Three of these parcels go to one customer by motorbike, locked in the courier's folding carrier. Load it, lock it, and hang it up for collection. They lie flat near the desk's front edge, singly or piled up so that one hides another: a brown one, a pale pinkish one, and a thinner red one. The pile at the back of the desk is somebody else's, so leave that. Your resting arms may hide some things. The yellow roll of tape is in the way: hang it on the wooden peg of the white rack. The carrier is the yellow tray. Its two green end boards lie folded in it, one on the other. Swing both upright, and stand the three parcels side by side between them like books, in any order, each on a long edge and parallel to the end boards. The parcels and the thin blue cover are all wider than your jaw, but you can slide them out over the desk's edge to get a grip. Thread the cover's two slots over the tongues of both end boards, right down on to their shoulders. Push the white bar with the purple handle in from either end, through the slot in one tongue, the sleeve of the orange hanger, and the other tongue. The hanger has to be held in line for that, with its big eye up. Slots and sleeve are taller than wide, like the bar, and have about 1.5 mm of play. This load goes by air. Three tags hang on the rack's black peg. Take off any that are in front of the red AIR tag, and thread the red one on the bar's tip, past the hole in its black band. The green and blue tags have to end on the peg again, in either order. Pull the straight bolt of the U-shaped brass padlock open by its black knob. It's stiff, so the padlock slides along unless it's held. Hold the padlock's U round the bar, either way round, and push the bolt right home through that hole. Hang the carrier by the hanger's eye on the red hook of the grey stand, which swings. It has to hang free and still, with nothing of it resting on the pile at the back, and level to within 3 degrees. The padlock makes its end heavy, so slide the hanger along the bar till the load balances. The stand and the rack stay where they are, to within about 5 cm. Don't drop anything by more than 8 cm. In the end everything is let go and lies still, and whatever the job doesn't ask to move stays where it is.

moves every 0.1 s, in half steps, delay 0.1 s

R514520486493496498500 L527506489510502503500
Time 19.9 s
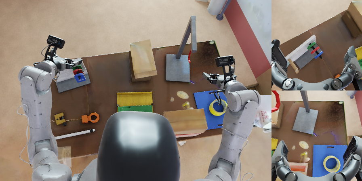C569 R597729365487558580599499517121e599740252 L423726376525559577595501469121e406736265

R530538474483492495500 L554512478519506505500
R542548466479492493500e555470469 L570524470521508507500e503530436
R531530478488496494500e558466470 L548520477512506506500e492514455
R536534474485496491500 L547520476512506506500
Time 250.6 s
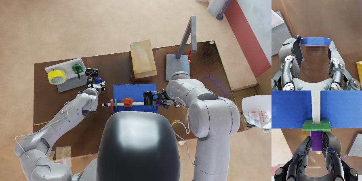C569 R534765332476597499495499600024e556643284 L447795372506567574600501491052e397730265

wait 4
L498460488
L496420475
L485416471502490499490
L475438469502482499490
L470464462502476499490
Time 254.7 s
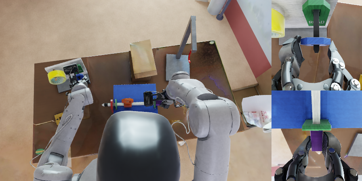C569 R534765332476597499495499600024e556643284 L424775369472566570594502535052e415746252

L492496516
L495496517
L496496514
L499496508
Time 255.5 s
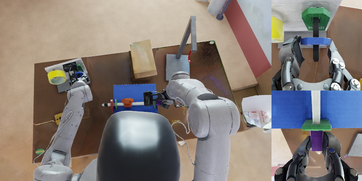C569 R534765332476597499495499600024e556643284 L423775372472566570593501536052e417746254

hold
R500500500500500500517 L500498500502500499520
R500500500500500500517 L500498500502500499520
R500500500500500500514 L502500499500500500517
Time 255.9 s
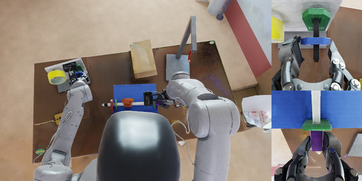C569 R534765332476597499495499600030e556643284 L422775372472566570593501536061e418746254

hold
hold
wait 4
R512462496500502503500 L508474465
R521424488500504503500 L515450429499502498500
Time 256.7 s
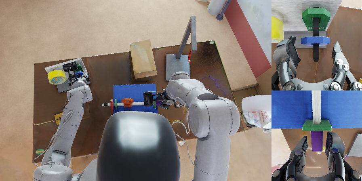C569 R534764331475597499495500600039e556642283 L423774371472566570593501536071e417746252

R514434489502512506500 L502462422491508492500
R499464486502518509500 L486482427485514484500
R495486484499516506500 L475488446487510487500
R489492480498518507500 L469496448484510487500
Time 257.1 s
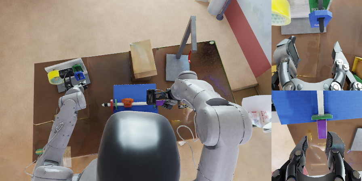C569 R535754329471596501503500600039e559635277 L424768356482573566595496530071e410745244

R481496476499524511500 L468504441479514481500
R489500480499516508500 L468500459486508488500
R491500482499516506500 L465508462485504494500e454474480
R482498481499522508500 L463520450480506491500e444466478
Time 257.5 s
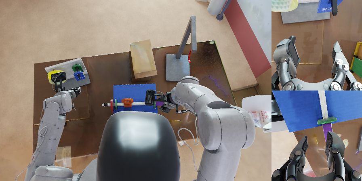C569 R532753325465594505517501599039e559632274 L419768346496582558597489523071e404743239

R484500477497518510500e508490488 L453522450478502492500
R483500478499518508500e511492491 L453532453476498496500
R482500481497520510500 L452538456476496499500e454464488
R480498478497518510500 L451542454476494499500e447456488
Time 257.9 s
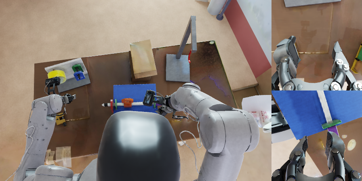C569 R529753322460591510531503595039e560630272 L412773337502590544596486524071e396737236

R489500486499512506500 L462528469484498502500
R486500486499512506500 L465532472484496502500
R482498486499518508500 L460542468480492503500e467466503
R479498481499518511500 L452550462475490504500e459456507
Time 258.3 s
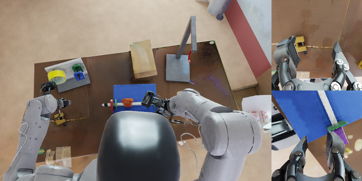C569 R526753319457589514542506591039e560629271 L404780330501595532595490529071e389732234

R487500487499510506500 L465532475484496505500
R486500488498512507500 L467530475484494502500
R480500488499518508500 L461540467478492502500e476470514
R476500483499518508500 L451546464475490504500e472462520
